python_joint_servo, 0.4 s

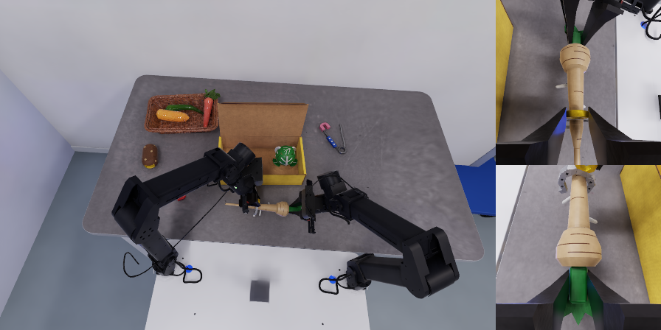R joints 26 73 34 -23 -34 -60, 201 -96 60, 8 67 -74, 99 3 13, 19. L joints -41 91 65 -48 30 38, 201 24 109, -15 -55 -82, -97 -7 22, 24. Camera -160 45 957, 50 2 -86, 7 -100 2
right.servo_j([0.450, 1.269, 0.596, -0.401, -0.596, -1.049])
right.gripper.move(0.019)
left.servo_j([-0.722, 1.583, 1.133, -0.829, 0.520, 0.670])
left.gripper.move(0.024)

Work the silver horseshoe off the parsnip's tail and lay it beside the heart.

right.servo_j([0.375, 1.514, 0.832, -0.728, -0.729, -1.153])
right.gripper.move(0.000)
left.servo_j([-0.846, 1.411, 0.963, -0.628, 0.291, 0.683])
left.gripper.move(0.000)
